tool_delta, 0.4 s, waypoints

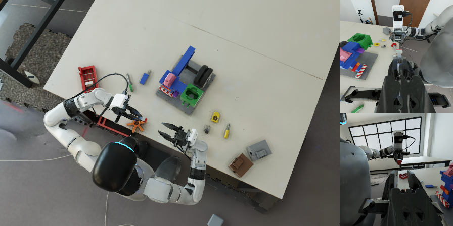R -28 1182 219, -86 -30 41, 39 12 91, 31. L -117 1166 258, 86 31 -40, -37 -14 -92, 9. Camera 1398, 0 97 23, 100 0 0

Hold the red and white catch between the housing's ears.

R500498503502501501499 L504499498500501500491
